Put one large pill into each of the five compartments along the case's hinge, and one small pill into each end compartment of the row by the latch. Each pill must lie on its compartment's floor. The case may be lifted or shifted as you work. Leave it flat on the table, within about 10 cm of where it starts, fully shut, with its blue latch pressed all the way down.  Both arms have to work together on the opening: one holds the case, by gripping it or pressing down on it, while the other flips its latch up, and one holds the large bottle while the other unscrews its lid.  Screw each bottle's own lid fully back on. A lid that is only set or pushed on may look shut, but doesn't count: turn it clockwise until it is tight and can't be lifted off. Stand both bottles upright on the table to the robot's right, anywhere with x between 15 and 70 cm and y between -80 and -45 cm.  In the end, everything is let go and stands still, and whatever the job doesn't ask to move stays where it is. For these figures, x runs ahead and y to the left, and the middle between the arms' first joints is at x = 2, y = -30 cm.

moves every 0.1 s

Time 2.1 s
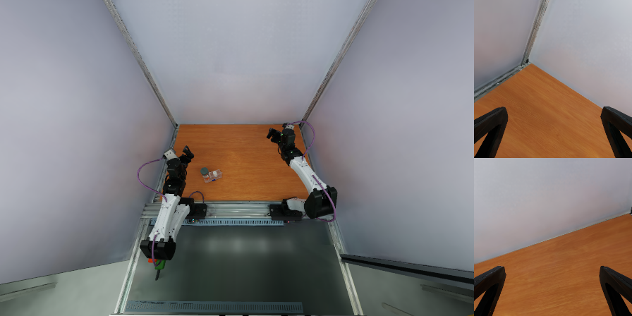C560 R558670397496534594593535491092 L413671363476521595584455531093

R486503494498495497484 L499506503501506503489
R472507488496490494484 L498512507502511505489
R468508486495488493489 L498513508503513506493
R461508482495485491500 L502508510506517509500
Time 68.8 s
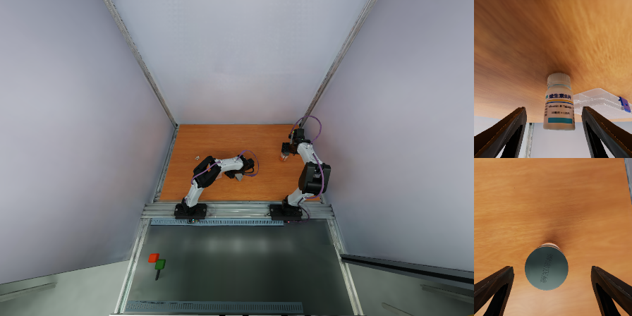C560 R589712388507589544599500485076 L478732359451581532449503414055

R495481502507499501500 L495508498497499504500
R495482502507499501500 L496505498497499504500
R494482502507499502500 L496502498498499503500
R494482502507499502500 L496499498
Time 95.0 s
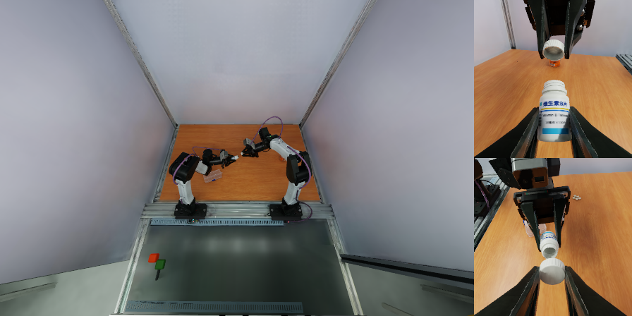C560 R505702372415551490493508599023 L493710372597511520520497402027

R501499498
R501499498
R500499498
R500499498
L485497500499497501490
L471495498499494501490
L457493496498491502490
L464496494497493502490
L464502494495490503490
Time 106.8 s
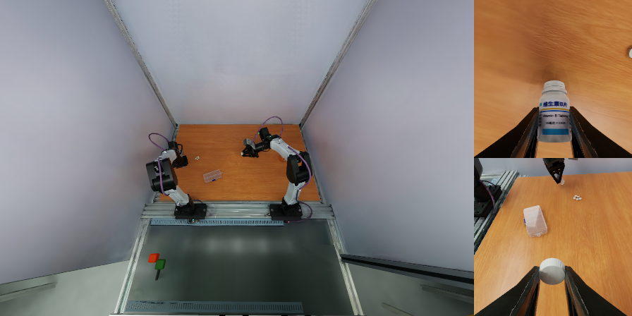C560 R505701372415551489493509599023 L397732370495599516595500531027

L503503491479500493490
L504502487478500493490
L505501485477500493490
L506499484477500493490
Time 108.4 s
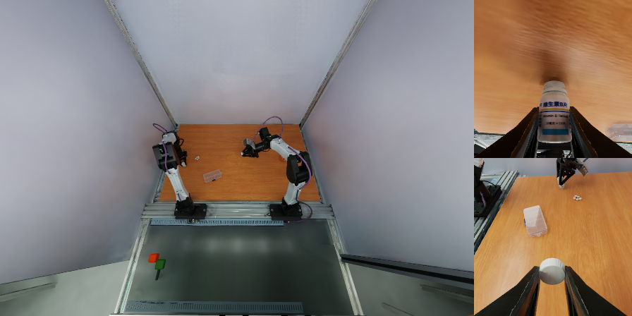C560 R505701372415551489493509599023 L396735371513591460595500531027

L507490478484500495490
L507490478487500496490
L506491481489500497490
L505491483490500497490
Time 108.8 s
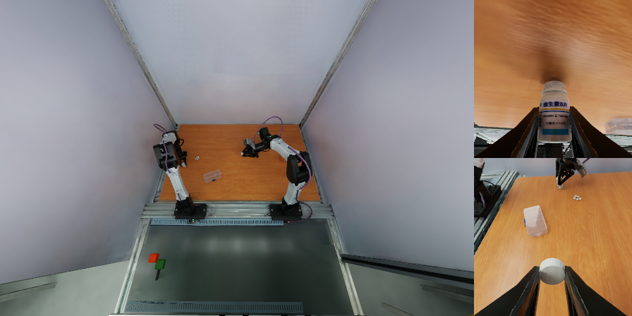C560 R505701372415551489493509599023 L396734370514589456595500531027

L505492484491500497490
L505492484491500497490
L505492485491500497490
L505492485491500497490
L505492485491500497490
L505492485491500497490
L505492485491500497490
L504492486492500498490
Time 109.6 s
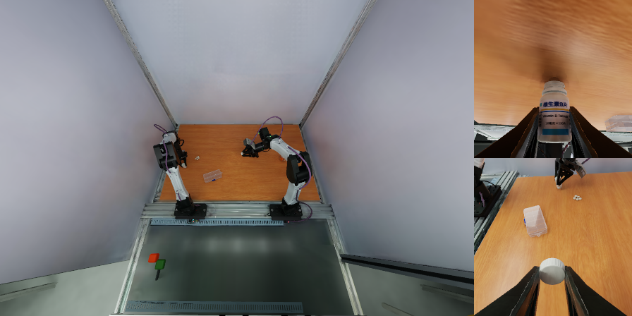C560 R505701372415551489493509599023 L397734368515587453595500531027

L503493489494500498490
L503493492496500499490
L502495494497500499490
L502495495
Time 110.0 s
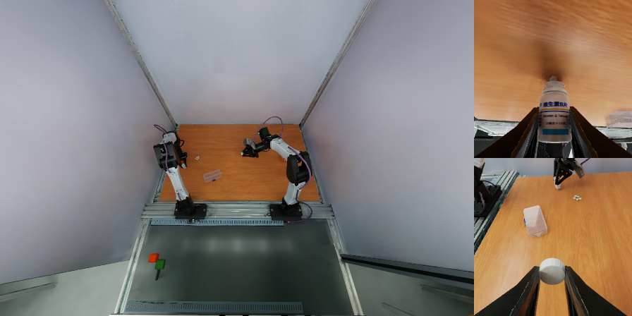C560 R505701372415551489493509599023 L397733367516586451595500531027

L501495495
L501495495
L501495495
L502495496
L502495496
L502496496
L501496496
L501496496
L501496496
L502496496
L501496496
L501496496
L501497497
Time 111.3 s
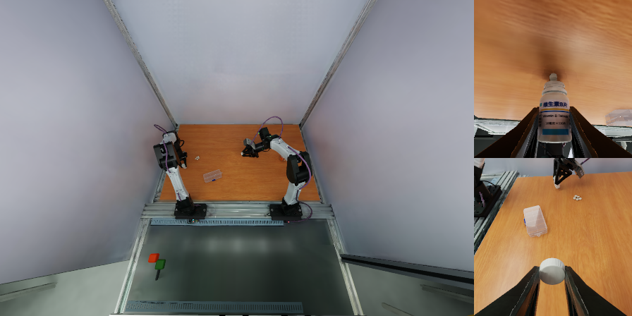C560 R505701372415551489493509599023 L397733367516585451595500531027

L501497497
L501486497502500501490
L501475498505500502490
L501464498510500504490
L501455498514500505490
L501457496519500506490
L500467498522500507490
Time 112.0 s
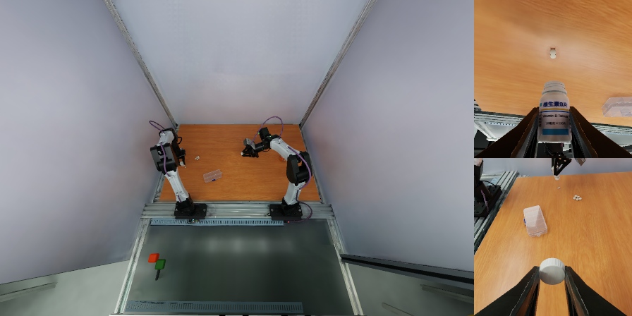C560 R505701372415551489493509599023 L398722366513591461595500531027

L500479499523500508490
L499486504525500509490
L497490508527500509490
L496490510529500510490
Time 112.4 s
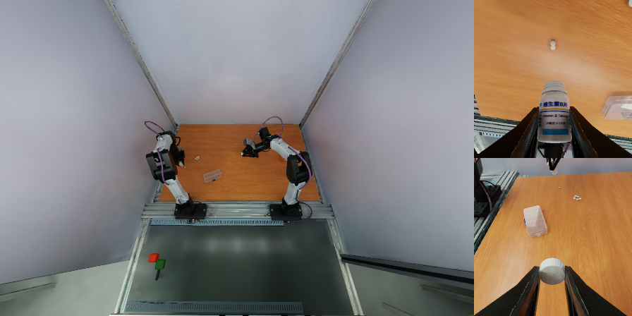C560 R505701372415551489493509599023 L399718363507598480595500531027

L495490512530500510490
L495490514530500510490
L495490515530500510490
L494490517531500510490
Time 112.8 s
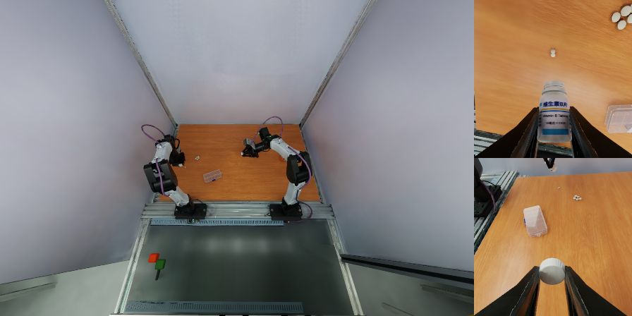C560 R505701372415551489493509599023 L399716362500600502595500531027

L495492516524500508490
L494492517518500506490
L494494518512500504490
L496498513508500503490
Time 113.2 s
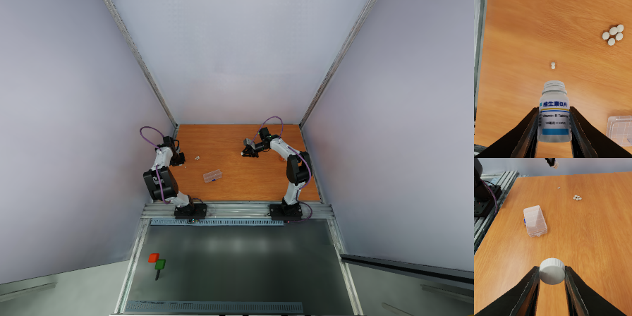C560 R505701372415551489493509599023 L399715364495599515595500531027

L497499509506500502490
L497499507506500502490
L497499507505500502490
L498499507505500502490
L498499507505500502490
L497499506505500502490
L497499506505500502490
L497499506505500502490
L498499506505500502490
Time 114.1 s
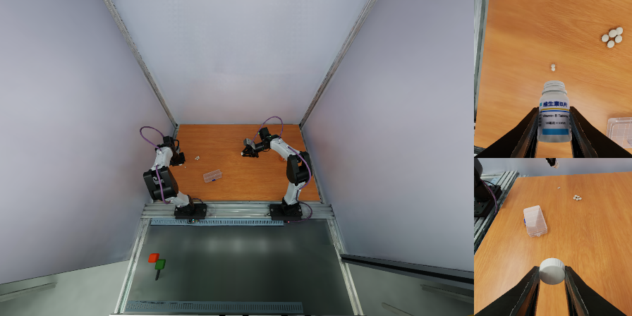C560 R505701372415551489493509599023 L398715364495599516595500531027

L497499506505500502490
L498498506505500502490
L498497506505500502490
L498498505504500502490
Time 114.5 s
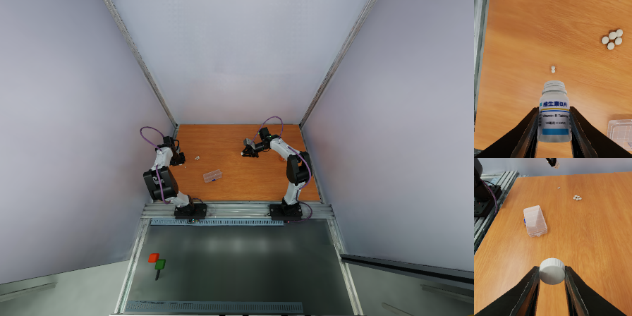C560 R505701372415551489493509599023 L398715365495598517595500531027

L498498504504500502490
L498498504504500501490
L498497504504500501490
L498497504504500501490
L499497504504500501490
L499497504504500501490
L499497504504500502490
L499497504504500502490
L512497508509506500490
L525496511514512498490
L537494515519518496490
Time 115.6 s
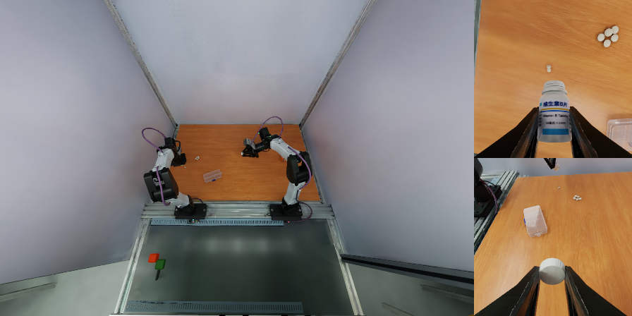C560 R505701372415551489493509599023 L402716364496598520596498526027

L542491520522522495490
L543490524524523495490
L543491525524524494490
L545491525524524494490
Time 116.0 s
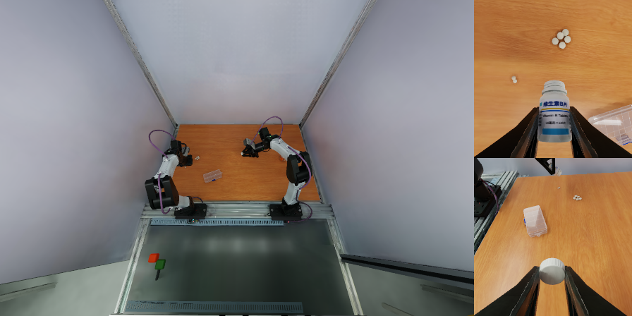C560 R505701372415551489493509599023 L414716367508593535599490506027

L545489525525524494490
L546487526526524494490
L546486526526525493490
L546485526526525493490
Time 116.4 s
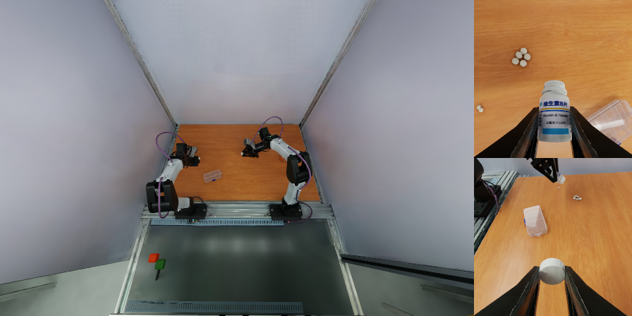C560 R505701372415551489493509599023 L427717370522586546597485483027

L547484526527525493490
L549484524527525493490
L549482524528525493490
L549481524528525492490
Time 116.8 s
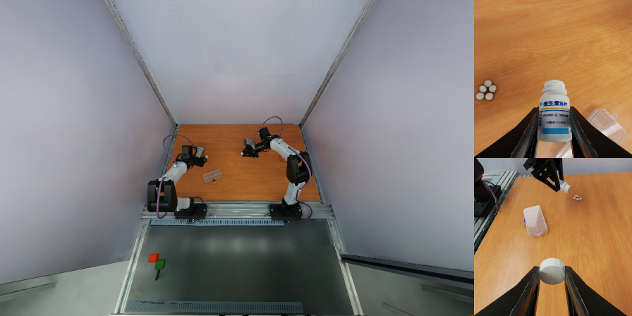C560 R505701372415551489493509599023 L438717373536577552591483463027

L549481524528525492490
L549483522527526492490
L550483520527526492490
L549481516527526491490
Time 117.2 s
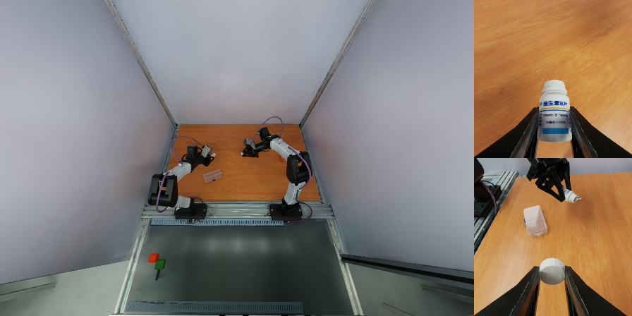C560 R505701372415551489493509599023 L453716379554563555578486439027

L549481513527526489490
L548480506525526487490
L547480502525526486490
L546478494523526484490
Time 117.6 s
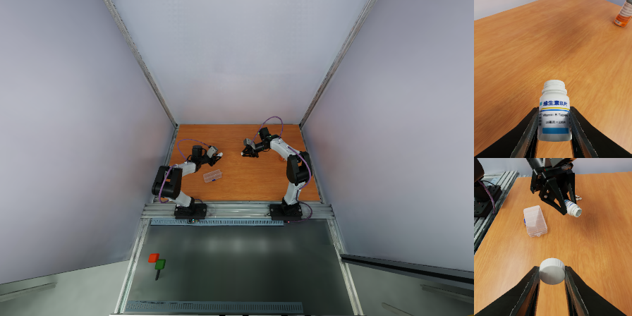C560 R505701372415551489493509599023 L465717380571549550562489422027

L545478489522527482490
L543478484521527481490
L542478481520526480490
R498503500 L539477480518524480490
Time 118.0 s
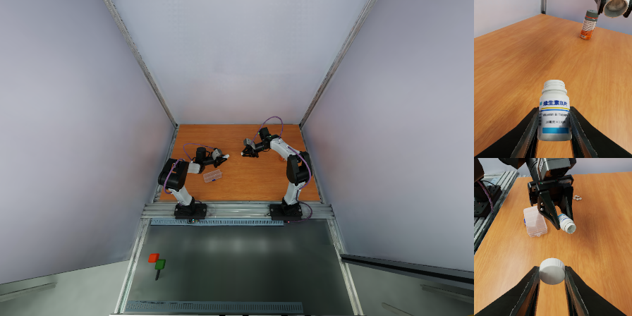C560 R505701372415551489493509599023 L477717377587533537542490410027

R496504499499499500490 L535476481516521482490
R495506499 L529475484514518484490
R495507499 L523476487513514487490
R494508499 L519479491511510490490
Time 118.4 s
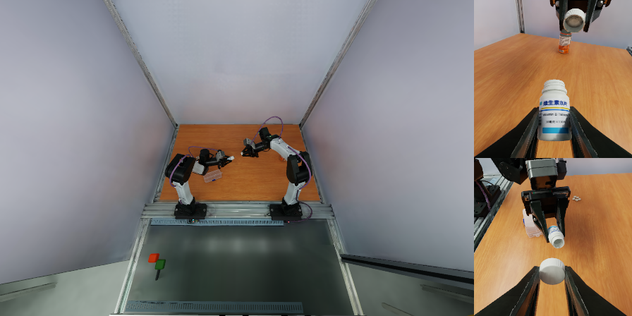C560 R505701373415551490493508599023 L486715373595519526528492404027

R493509498498498500490 L516480495509507492490
R492510497497498499490 L514482497508506494490
R493511497497498499490 L513483499507505495490
R493511498497498499490 L512484501507504495490
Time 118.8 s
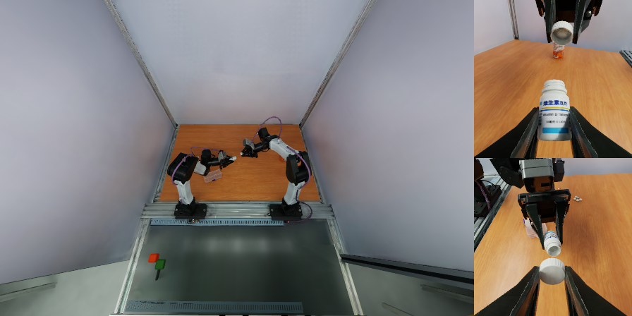C560 R503702372415551489492508599023 L489714372596516522524493403027

R493510499 L513485502507503496490
R493509499 L511486502506503496490
R494507499 L508486502506502496490
R495506500 L505487504506501497490
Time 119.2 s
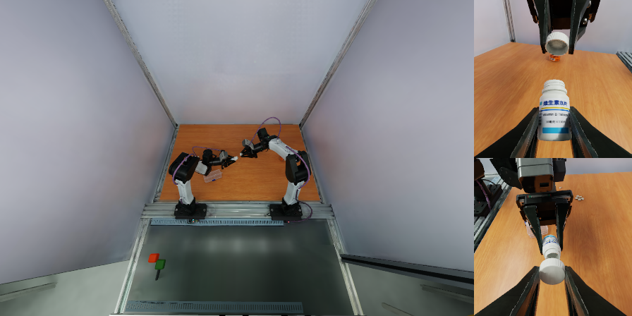C560 R503703372415551488491509599023 L492713371597514520522493403027

R496506500 L503488503506501497490
R496506500 L503488503506501497490
R496506500 L503489503506501497490
R496506500 L503489503506501497490
R496506500 L503489503506501497490
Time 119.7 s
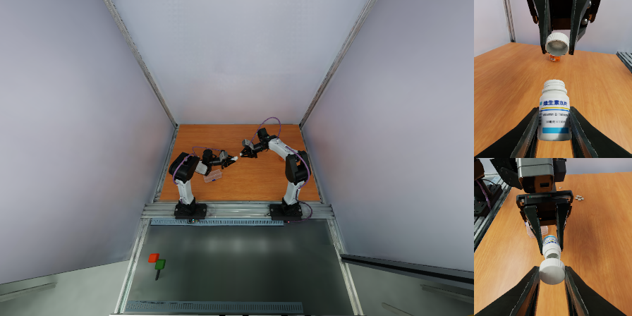C560 R503703372415551488491509599023 L492713371597514520522493403027

R496505500 L503488503506501497490
R497503500 L503487503506501497490
L503488503506501497490
R500498502 L503488503506501497490
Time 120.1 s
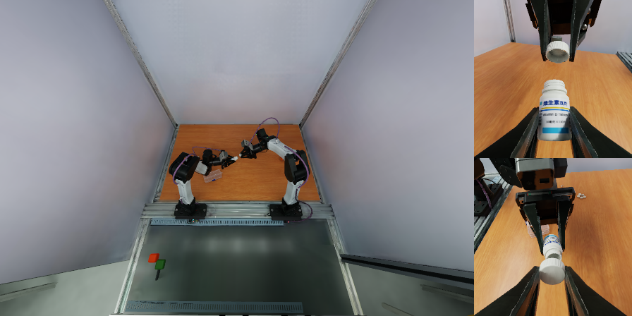C560 R502705371415551486490511599023 L492713371597514520522493403027

R500499502 L503488503506501497490
R500498501 L503488503506501497490
R500499501 L503488503506501497490
R500499502 L502489502505501498490
R500499502 L502492501504501498490
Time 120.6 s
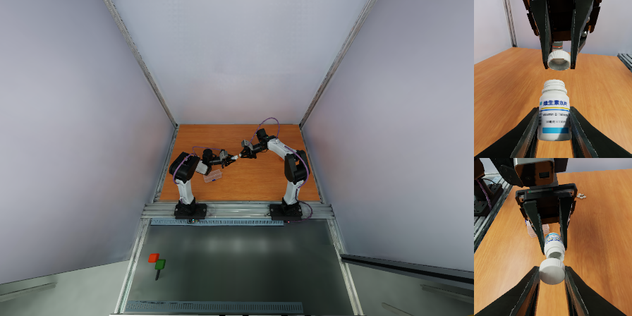C560 R502705371415551486490510599023 L492711372597512521521497402027

R500498501 L501496499
R500499501 L501497499
R500499501 L500498499
R500498501
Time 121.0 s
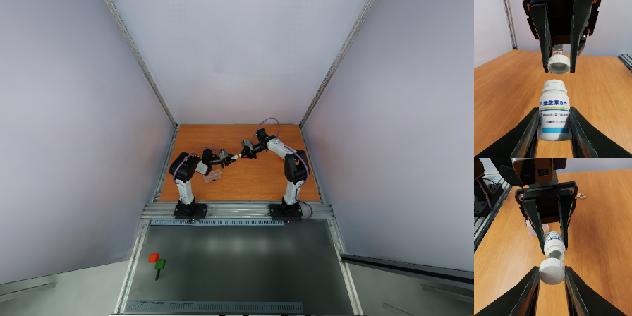C560 R502705371415551486490510599023 L492710373597511521521498402027

R500499501
hold
R500499501
hold
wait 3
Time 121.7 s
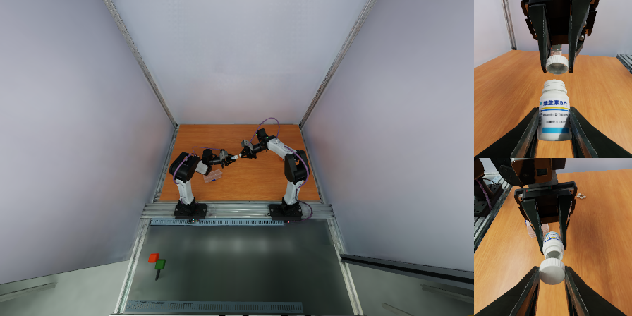C560 R502705371415551486490510599023 L492710372597510520520498402027

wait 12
R498501501
R495503500499499500490
R496503500
R496503499
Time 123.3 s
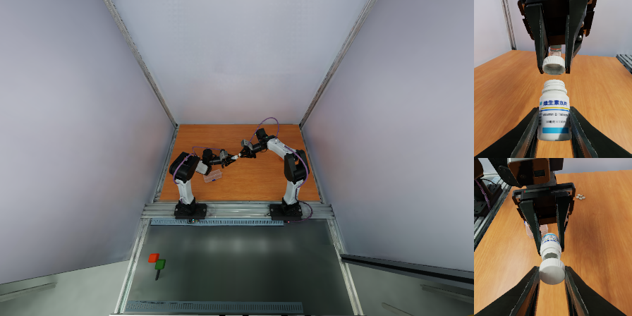C560 R501705372415551486490510599023 L492710372597510520520498402027

R496504497
R494504497499498500490
R493505496
R492506496499497499490
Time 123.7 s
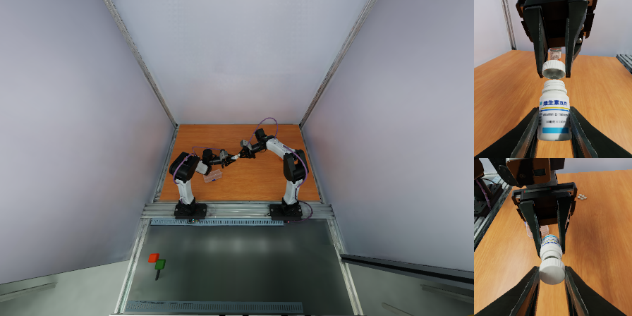C560 R500706372415551485489511599023 L492710372597510520520498402027

R492506496499497499490
R492506497499497499490
R493507496498497499490
R493507495498497499490
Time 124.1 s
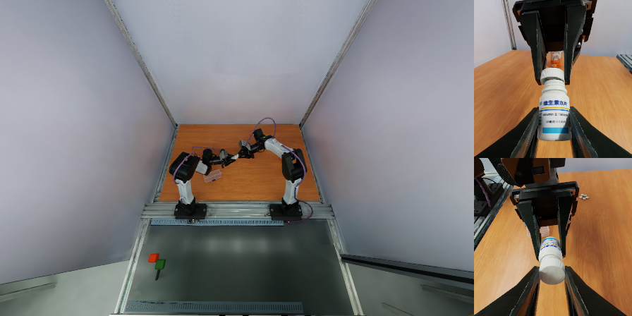C560 R498707372416551484488511599023 L492710372597510520521498402027

R494505495
R496503496
R498502496
R498502496
R498502496
R498502496
R498502496
R498502496
R498502497
R499502497
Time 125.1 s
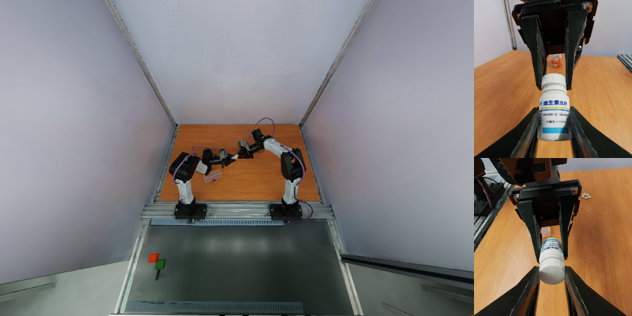C560 R497708372416552482487512598023 L492710372597510521521498402027

R499502497
R499502497
R499502497
R499501497
R500500500500500500490
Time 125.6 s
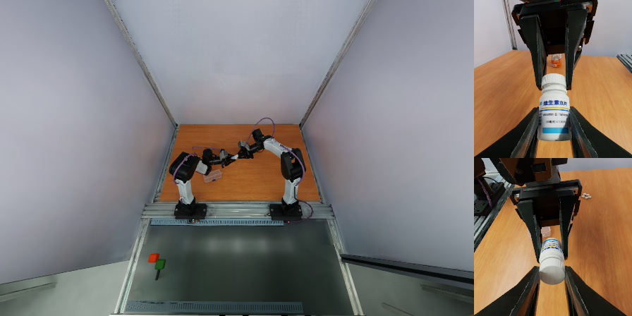C560 R497708371416552482486512598023 L492710372597510521521498402027

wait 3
R499501500
R498501499
R497502499490506498490
R497502499480512496490
R497502499466521493490
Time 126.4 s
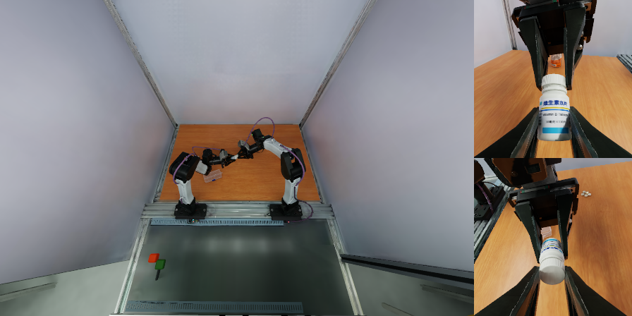C560 R497708371416551482492521597023 L492710372597510520521498402027

R497502500456527491490
R497502500445534489490
R498501501438539487490
R498502501433542486490
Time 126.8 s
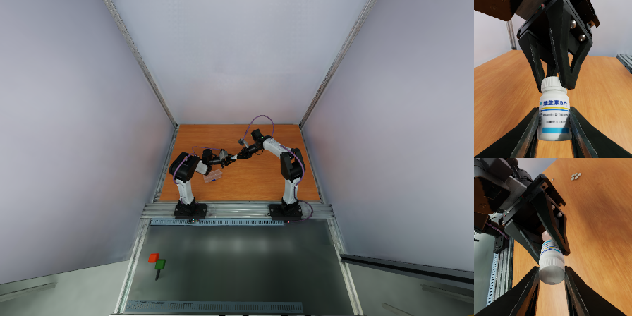C560 R496707370416551482522564574023 L492710372597511520521498402027

R498501501430544485490
R498502501428545485490
R498502501428545485490
R498502502428545485490
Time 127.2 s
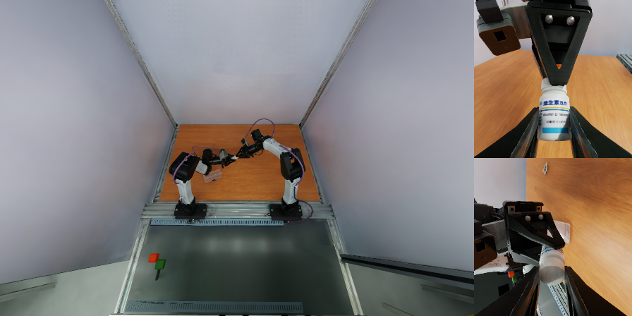C560 R495706370416551482548586516023 L492711372597511520521497402027

R498502502428545485490
R498503502427546485490
R498503502427546484490 L501498500
R500500500500500500490 L502498500506500501490
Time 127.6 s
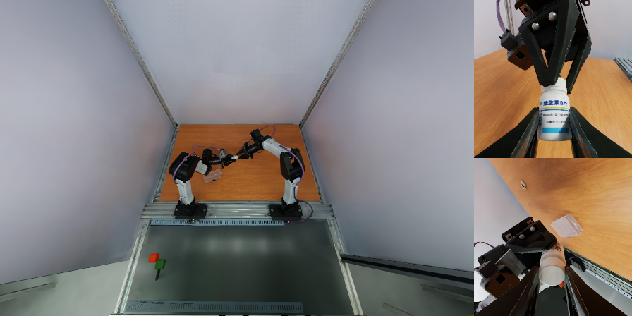C560 R494706371416551484551569449023 L492711372597511520521490403027

R500500500500500500490 L502497500508500501490
R500500500506496501490 L502497500508500501490
L502497500506500501490
L502497500505500500490
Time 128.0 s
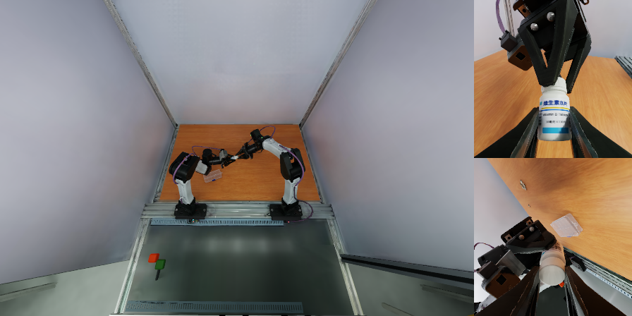C560 R494706371416551484552570451023 L492711372597511520521493402027

L502497500505500500528
L502497500505500500528
L502497500505500500526
R502499502 L500500501503499501500
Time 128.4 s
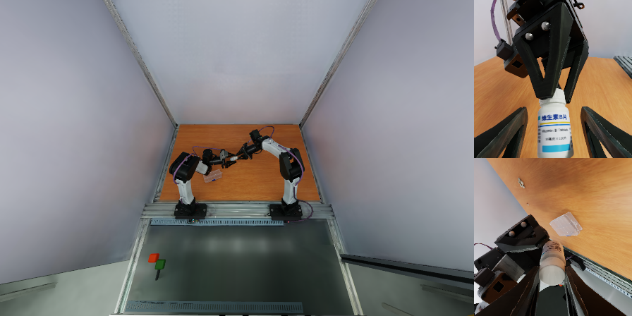C560 R493706370416551482553570452023 L493710372598510519520496402053

R504498504 L498501502
R504498504 L498502502
R504498503 L498502502
R502498502 L498502502
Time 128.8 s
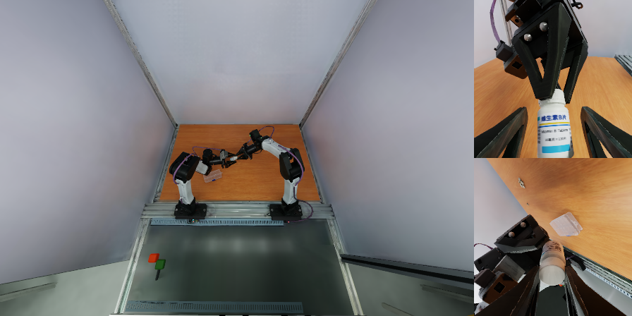C560 R493706370416551482553570452023 L493710372598510519519498402053

R502498502 L498502502
R502498502 L483501499
R502499502 L469499496
R502499502 L457498490
R502499501 L461500490
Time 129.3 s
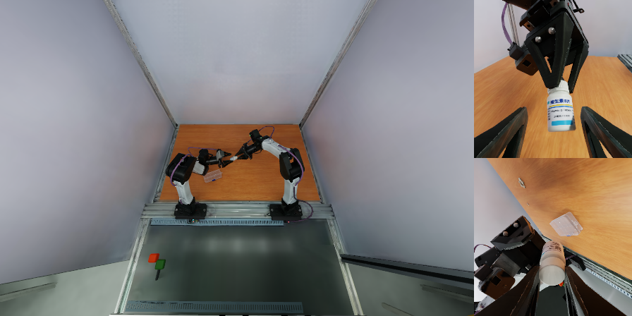C560 R493706370416551483553570452023 L485708372597509523523501403053

R517495502503499498490 L467502483495497503487
R532492502505498495490 L471504478493494505487
R541490502506497493490 L470505475491492507491
R548495498510494489490 L472504479491486509500
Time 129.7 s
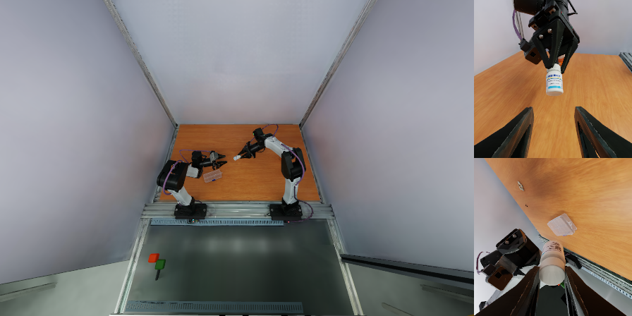C560 R500705372418554483555569453023 L476704367595512528528502404041

R549502491513490484490 L476510481488482511500
R538503488512490485490 L483518484487484509500
R540503486514489484490 L484522485485482510500
R544502488516489483490 L485525486483479511500
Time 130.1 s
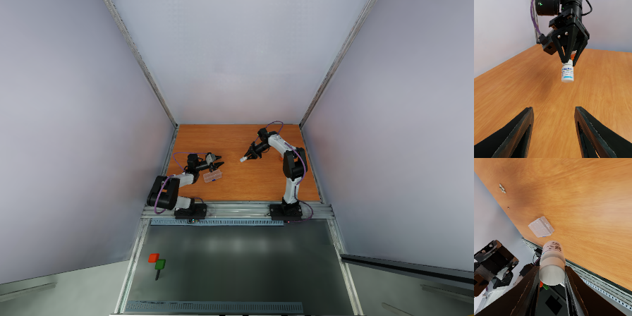C560 R510708370426565481567565463023 L471701363588519543543503410041

R539499491515491486490 L487525486484482510500
R544501490515490484490 L487521485486481510500
R547507487515489481490 L483526485483478510500
R541509486511491483490 L485531486482481508500
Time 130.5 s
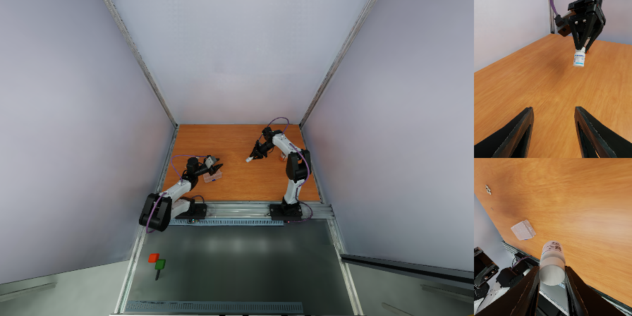C560 R521709369436576485577560478023 L469700358579526555556505417041

R545510485512490482490 L484529483483478508500
R548510486513489481490 L480533484482475508500
R542508487511491483490 L481535486483478507500
R546508487512490482490 L479532484485476506500
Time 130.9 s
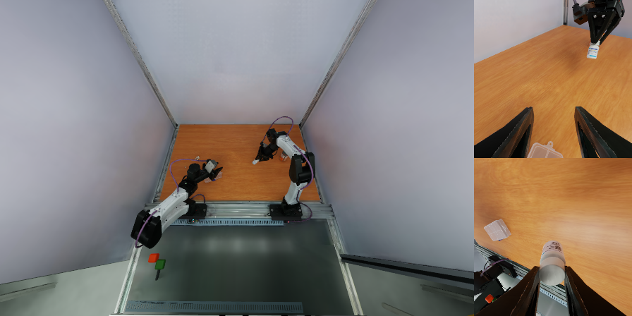C560 R531712367448585489585551490023 L468700353569532565568504426041

R548509488514489481490 L476535484485472506500
R542509489511491483490 L478536487485475505500
R545509490513490482490 L477535483487474504500
R548509492514489480490 L471534486488469504500
